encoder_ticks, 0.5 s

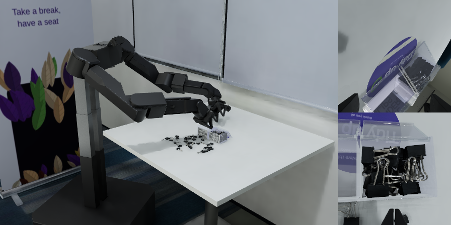R joints -61 9 70 -57 -47 16 49, 601 36 88, 40 41 -82, 85 -49 17, 1. L joints 45 -29 -29 49 113 35 -58, 598 263 58, 40 -72 -56, 62 -24 75, 60. Camera 987 -1670 802, -32 88 -34, 94 34 0
1349,2156,2849,1405,1508,2226,2603,1,2560,1714,1723,2610,3335,2449,1387,60

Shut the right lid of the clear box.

1375,2162,2844,1381,1495,2221,2606,1,2560,1714,1723,2610,3335,2449,1387,61
